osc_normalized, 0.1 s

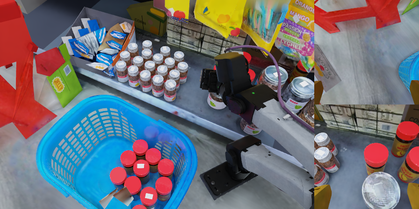R 242 -386 165, 71 -45 -54, -55 -84 -2, 79. L 279 349 323, 50 -1 -87, -3 -100 -1, 93. Camera -119 20 735, 51 -26 -82, -45 -89 0

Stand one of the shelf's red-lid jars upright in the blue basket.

[0.015, -0.021, -0.034, 0.003, 0.013, -0.012, -0.70, 0.000, 0.000, 0.000, 0.000, 0.000, 0.000, -1.00]
